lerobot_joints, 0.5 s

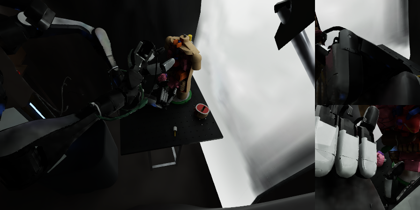R joints -16 -58 54 112 -28 59, 500 -35 291, 94 7 -34, 12 -99 12, 79, tips 46 133 77, 52 28 83, 28 80 14, 41 79 -2, 54 79 -14. L joints 44 -104 90 -14 -52 -156, 536 -17 97, 93 34 -11, 34 -94 0, 37, tips 38 -105 75, 39 -42 77, 23 -73 15, 37 -72 0, 52 -72 -12. Camera 352 -564 630, 14 64 -76, 97 -23 -2
{"right_j1.pos": -15.9, "right_j2.pos": -58.0, "right_j3.pos": 53.7, "right_j4.pos": 112.0, "right_j5.pos": -27.9, "right_j6.pos": 59.0, "right_grip.pos": 83, "right_thumb_x.pos": 45.8, "right_thumb_y.pos": 133.2, "right_thumb_z.pos": 76.8, "right_index_x.pos": 52.5, "right_index_y.pos": 28.0, "right_index_z.pos": 83.2, "right_middle_x.pos": 27.6, "right_middle_y.pos": 80.0, "right_middle_z.pos": 14.3, "right_ring_x.pos": 40.7, "right_ring_y.pos": 78.9, "right_ring_z.pos": -1.8, "right_little_x.pos": 54.1, "right_little_y.pos": 78.8, "right_little_z.pos": -14.1, "left_j1.pos": 44.0, "left_j2.pos": -104.0, "left_j3.pos": 89.7, "left_j4.pos": -13.7, "left_j5.pos": -52.0, "left_j6.pos": -155.6, "left_grip.pos": 37, "left_thumb_x.pos": 38.4, "left_thumb_y.pos": -105.1, "left_thumb_z.pos": 74.8, "left_index_x.pos": 38.5, "left_index_y.pos": -41.6, "left_index_z.pos": 77.3, "left_middle_x.pos": 23.3, "left_middle_y.pos": -72.7, "left_middle_z.pos": 15.0, "left_ring_x.pos": 37.4, "left_ring_y.pos": -72.3, "left_ring_z.pos": 0.4, "left_little_x.pos": 52.5, "left_little_y.pos": -72.2, "left_little_z.pos": -12.1}

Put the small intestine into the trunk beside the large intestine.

{"right_j1.pos": -15.9, "right_j2.pos": -58.0, "right_j3.pos": 53.7, "right_j4.pos": 112.0, "right_j5.pos": -27.9, "right_j6.pos": 59.0, "right_grip.pos": 88, "right_thumb_x.pos": 45.9, "right_thumb_y.pos": 133.2, "right_thumb_z.pos": 76.8, "right_index_x.pos": 52.5, "right_index_y.pos": 28.1, "right_index_z.pos": 83.2, "right_middle_x.pos": 27.7, "right_middle_y.pos": 80.0, "right_middle_z.pos": 14.3, "right_ring_x.pos": 40.7, "right_ring_y.pos": 78.9, "right_ring_z.pos": -1.8, "right_little_x.pos": 54.1, "right_little_y.pos": 78.8, "right_little_z.pos": -14.1, "left_j1.pos": 43.3, "left_j2.pos": -102.1, "left_j3.pos": 86.5, "left_j4.pos": -17.2, "left_j5.pos": -49.0, "left_j6.pos": -155.0, "left_grip.pos": 18, "left_thumb_x.pos": 38.4, "left_thumb_y.pos": -105.3, "left_thumb_z.pos": 74.8, "left_index_x.pos": 38.5, "left_index_y.pos": -41.5, "left_index_z.pos": 77.3, "left_middle_x.pos": 23.3, "left_middle_y.pos": -72.7, "left_middle_z.pos": 15.0, "left_ring_x.pos": 37.4, "left_ring_y.pos": -72.3, "left_ring_z.pos": 0.4, "left_little_x.pos": 52.5, "left_little_y.pos": -72.2, "left_little_z.pos": -12.1}
